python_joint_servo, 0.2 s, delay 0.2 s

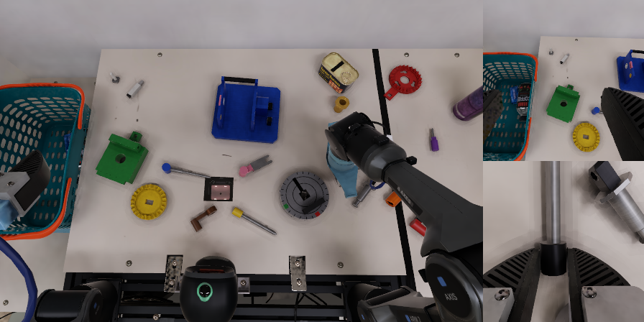R joints 17 100 -56 -17 54 110, 290 -252 18, 4 -23 -97, -99 -15 0, 24. L joints 1 41 -69 -1 70 -1, 207 289 344, 79 1 -62, 2 -100 2, 93. Camera 109 -27 685, 29 1 -96, 1 -100 -1
right.servo_j([0.290, 1.741, -0.974, -0.297, 0.934, 1.913])
right.gripper.move(0.024)
left.servo_j([0.014, 0.713, -1.198, -0.015, 1.220, -0.012])
left.gripper.move(0.093)

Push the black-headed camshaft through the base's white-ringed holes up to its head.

right.servo_j([0.250, 1.728, -1.029, -0.282, 0.973, 1.820])
right.gripper.move(0.000)
